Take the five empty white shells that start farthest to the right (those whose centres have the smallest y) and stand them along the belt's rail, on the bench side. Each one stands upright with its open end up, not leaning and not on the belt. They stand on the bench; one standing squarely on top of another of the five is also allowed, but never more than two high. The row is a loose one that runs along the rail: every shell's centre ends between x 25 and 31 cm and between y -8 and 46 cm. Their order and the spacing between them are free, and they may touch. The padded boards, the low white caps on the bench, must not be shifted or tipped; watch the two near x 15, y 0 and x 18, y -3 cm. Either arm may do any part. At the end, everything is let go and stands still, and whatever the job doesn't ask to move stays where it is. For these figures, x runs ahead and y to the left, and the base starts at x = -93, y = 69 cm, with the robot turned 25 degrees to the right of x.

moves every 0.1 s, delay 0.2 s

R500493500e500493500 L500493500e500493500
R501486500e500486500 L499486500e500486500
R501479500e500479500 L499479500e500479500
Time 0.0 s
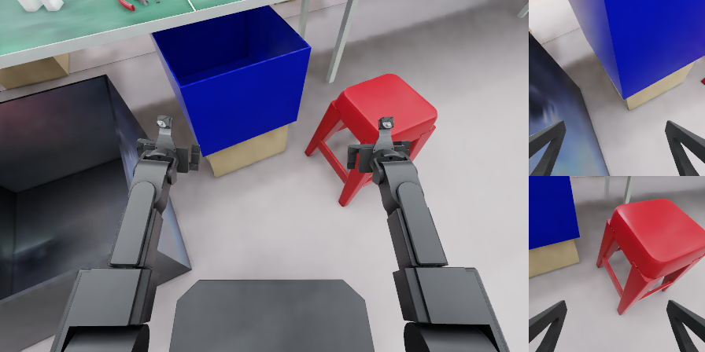C560 R577633349509555583599485499099e583608232 L443632349492555583599516499099e435607232

R501474500e500473500 L500474500e500473500
R501469500e500469500 L500469500e500469500
R501465500e500465500 L500466500e500465500
R501461501e500462500 L500461501e500462500
R500458501e500458500 L501457502e501458500
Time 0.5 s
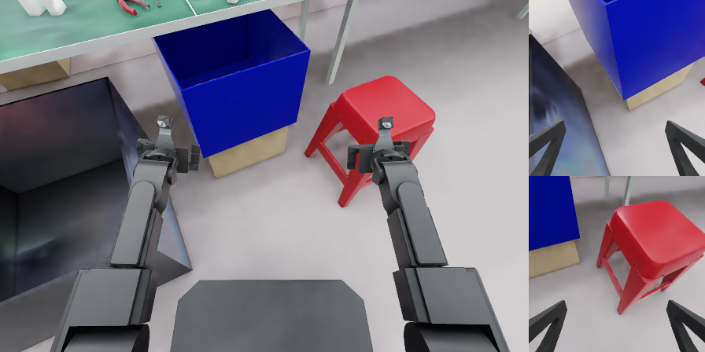C561 R574631348508555583599486500099e581606231 L440630347491555583599516500099e434605229

R500459501e499454500 L501457502e501454500
R501458501e499450499 L500457502e501450500
R502459501e499446499 L499457502e501446499
R503457501e499442499 L498456501e502442499
R503457502e498438499 L499456502e503439498
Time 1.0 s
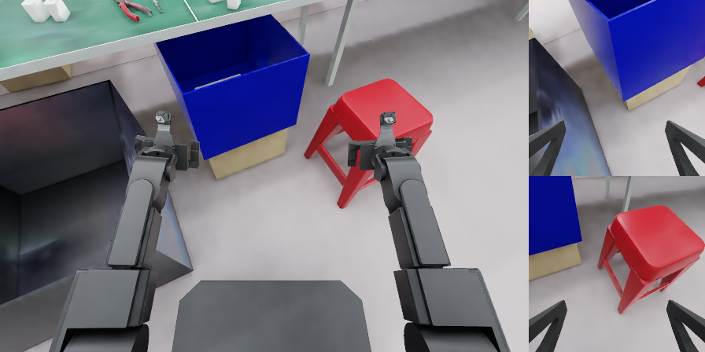C561 R569628348509556582599486498099e575607231 L436628348492556582599516498099e427607232

R503457502e496435499 L500456502e504435498
R502463503e495438499 L500463502e505438498
R502469503e494441499 L499469503e507442498
R502468502e494437499 L499468503e507438498
R503472501e494440499 L498472502e507441498
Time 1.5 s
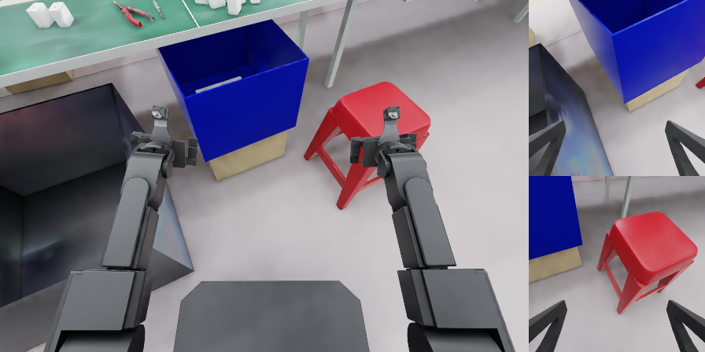C559 R575626355509555583599486498099e582608239 L442625356492556583599516499099e432608240

R502468502e494437499 L498467502e507437498
R503471501e494439499 L498470502e507440498
R503467502e494436498 L499466502e507436498
R503469502e494438498 L498469502e507439498
R503472502e494441498 L499471503e507442498
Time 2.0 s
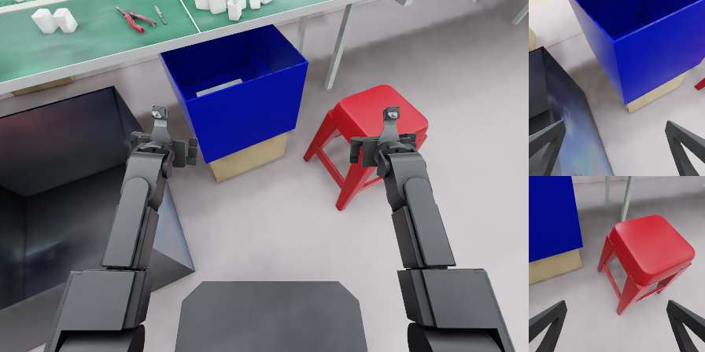C560 R570624352509556583599486499099e579606236 L437624351491556582599516500099e429606235

R503468502e494438498 L498468502e508438498
R503472501e494441498 L498471502e508441498
R503468502e494437498 L498467502e508437498
R503471502e494440498 L498471502e508440498
R503466502e494436498 L498466502e508436498
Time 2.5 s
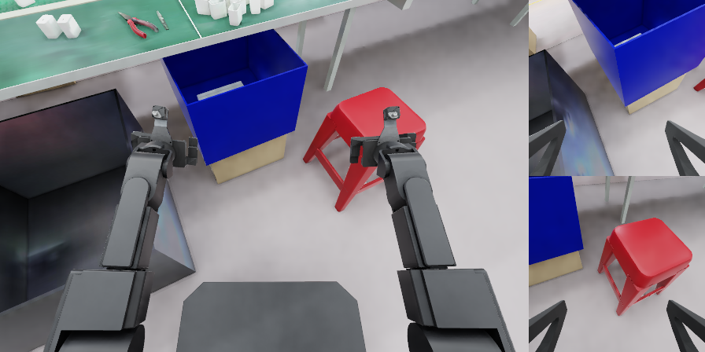C561 R574624348510555583599486498099e581606232 L441623349493556583599516498099e431606233

R503469502e494438499 L498469502e507439498
R503472503e494442498 L498472503e508442498
R503468502e494438498 L498468502e508438498
R503472501e494441498 L498471501e508441498
R503468502e494437498 L498467502e508437498
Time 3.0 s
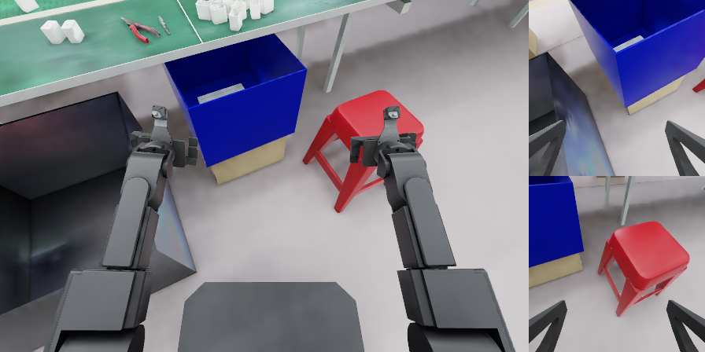C560 R573626351509555583599486499099e581609234 L440626350492555583599516499099e431608234

R503471502e494440498 L498471502e508440498
R503467502e494436498 L498466502e508436498
R503470502e494438498 L498470502e508439498
R503472502e494442498 L498472503e508442498
R503469502e494438498 L498468502e508438498
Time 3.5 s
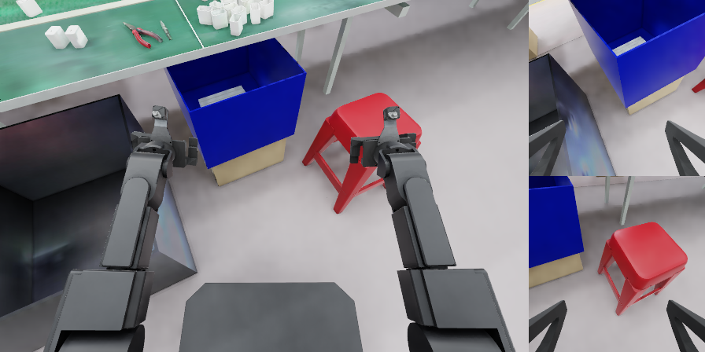C560 R576627349510556583599486498099e583610233 L443627350493556583599516498099e433609234

R503472501e494441498 L498471501e508441498
R503468502e494437498 L498467502e508437498
R503471502e494440498 L498471502e508440498
R503467502e494436498 L498466502e508436498
R503470502e494439498 L498470502e508439498
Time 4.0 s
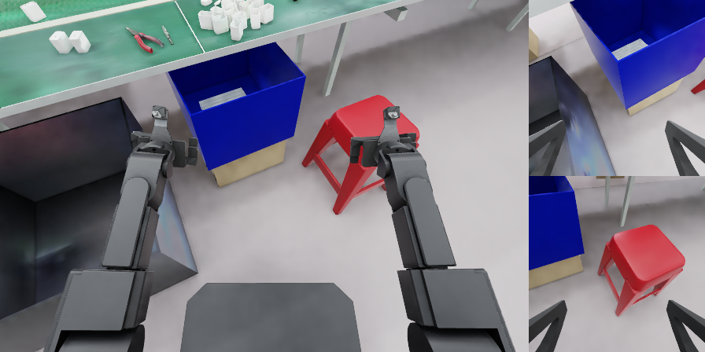C560 R575625351509555583599486499099e583607235 L442624350492556583599516499099e433607234

R503472502e494442498 L498472503e508442498
R503469502e494438498 L498468502e508438498
R503472501e494441499 L498471502e508441498
R503468502e494437498 L498467502e508437498
R503471501e494440498 L497471502e508440498
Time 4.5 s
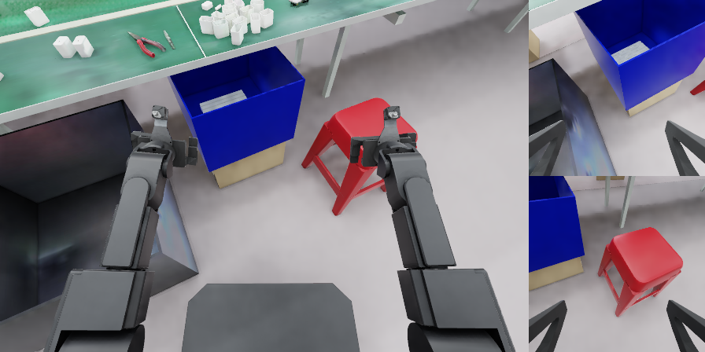C560 R573623348509555583599486498099e581606232 L441623349493556583599516498099e430606233

R503467502e494436498 L498466503e508436498
R503470502e494439498 L497470502e508439498
R503473502e494442498 L498472503e508442498
R503469502e494438498 L498468502e508438498
R503472501e494441498 L498471501e508441498
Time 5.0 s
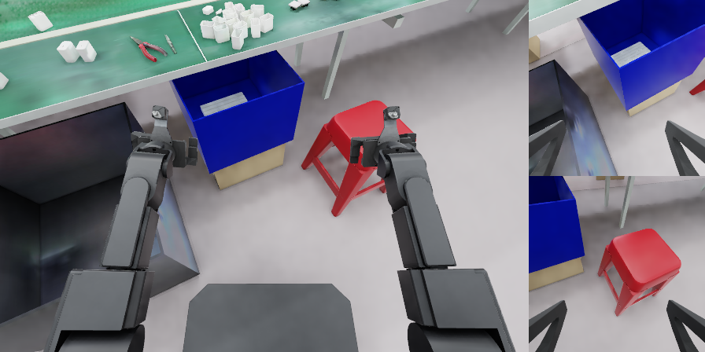C560 R572622349509555583599486498099e580605232 L439622349492555583599516499099e429604232

R503468502e494437498 L498467502e508437498
R503471502e494440498 L498471502e508440498
R503467502e494436498 L498466502e508436498
R503470502e494439498 L498470502e508439498
R503473502e494442498 L498472503e508442498
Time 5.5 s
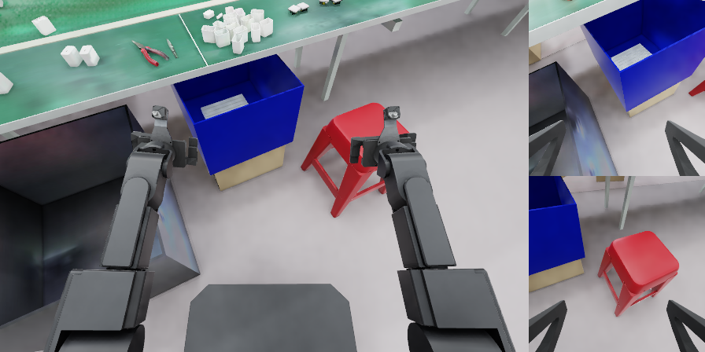C560 R576625349509555583599486499099e584608233 L443625348492556583599516499099e434607232

R503469502e494438498 L498468502e508438498
R503472501e494441498 L497471501e507441498
R503468502e494437498 L498467502e508437498
R503471502e494440498 L498471502e508440498
R503467502e494436498 L498466502e508436498
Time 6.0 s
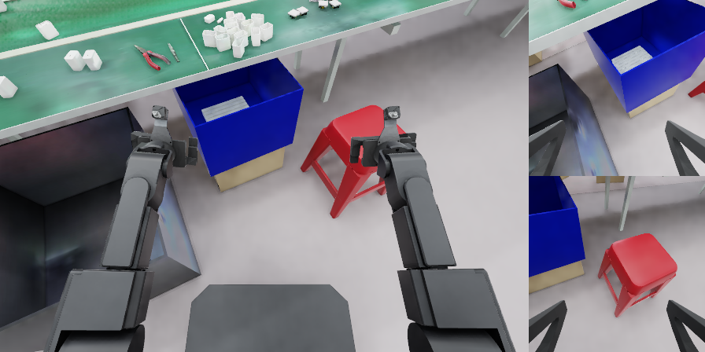C560 R572625351509555583599486499099e580608234 L439625350492556583599516499099e430608234

R503470502e494439498 L497470502e507439498
R503472502e494442498 L498472503e508442498
R503469502e494438498 L498469502e508438498
R503472501e494441498 L498471501e508441498
R503468502e494437498 L498467502e508437498
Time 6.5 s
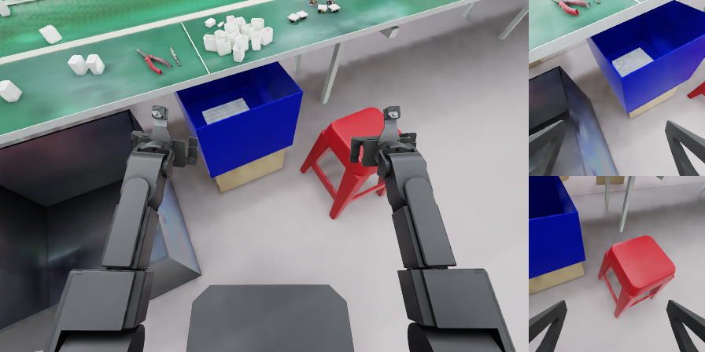C560 R573625350509555583599486499099e581607233 L440624349492555583599516499099e430607233

R503471502e494440498 L497471502e507440498
R503467502e493436498 L498467502e508436498
R503470502e494439498 L498470502e508439498
R503473502e494442498 L498472503e508442498
R503469502e493438498 L498469502e508438498
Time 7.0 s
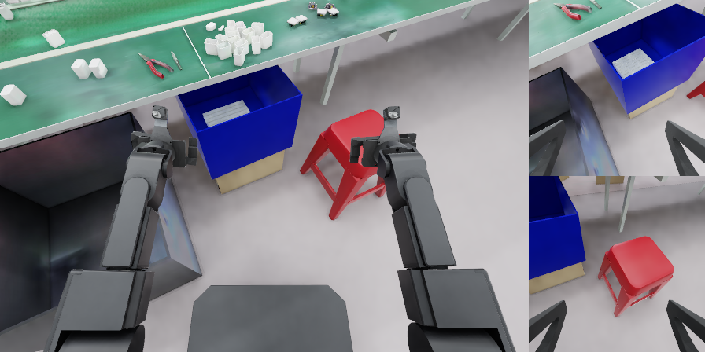C560 R574622349509556583599486499099e582604233 L441621348492556583599516499099e432604232

R503472501e494441498 L498472502e508441498
R503468502e494437498 L498467502e508437498
R503471501e494440498 L497471502e508440498
R503467502e493436498 L498467502e508436498
R503470502e494439498 L497470502e508439498
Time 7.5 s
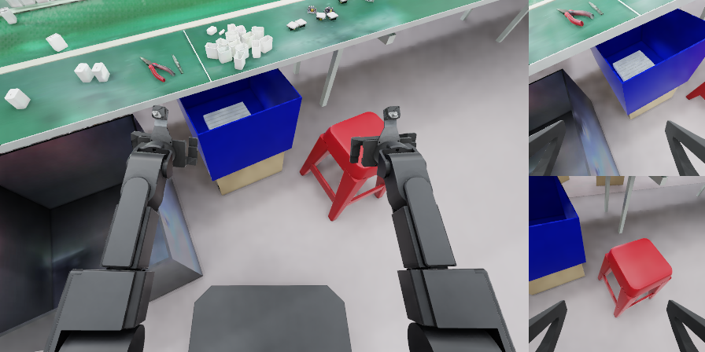C559 R574623353510555583599486498099e581606237 L441623354493556583599516498099e431605238

R503473502e494442498 L498472503e508442498
R503469502e494438498 L497469502e508438498
R503472501e494441498 L497471502e507441498
R503470502e493438498 L498469502e508439498
R503473502e494441498 L497473502e508442498
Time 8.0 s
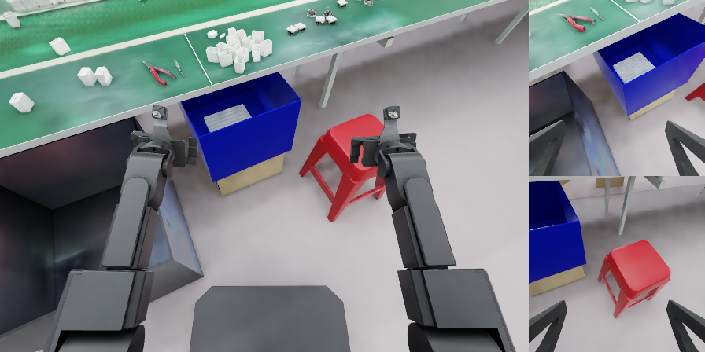C561 R573626350510555583599486498099e580608233 L441625351493555583599516498099e430608234

R503475502e494444498 L498475502e508445498
R503479501e494447498 L498478501e508448498
R503482501e494450498 L498482501e507451498
R503483500e494453498 L498485500e507454498
R503484500e494456498 L498486500e507457498
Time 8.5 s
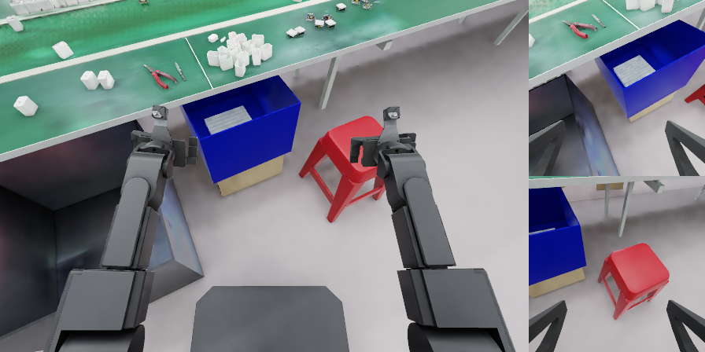C561 R572629349509554584599486498099e579611233 L439628350493554584599516498099e429610233

R502483500e494459498 L499485500e507460498
R502483500e494462499 L500484500e507463498
R501483500e494465499 L501484500e507466498
R501483500e495468499 L501483500e506468499
R499484499e495471499 L499483500e504471499
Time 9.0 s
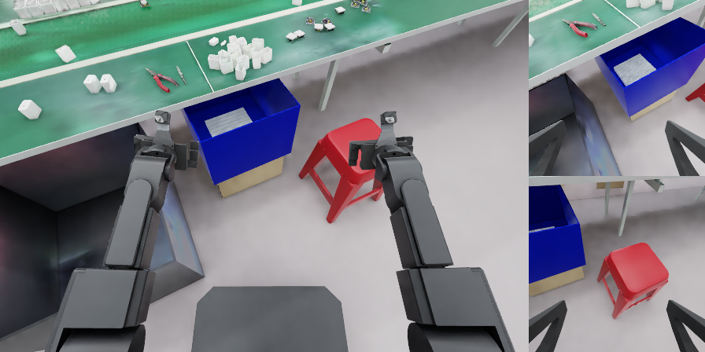C561 R570629349508555583599485500099e578607232 L437628347492555583599516499099e428607230

R498484499e495474499 L498483500e503473499
R498484499e496477499 L499484500e502476499
R500484500e498479500 L501484500e502479499
R501484500e499482500 L501483500e501482500
R500486500e500485500 L501486500e501485499
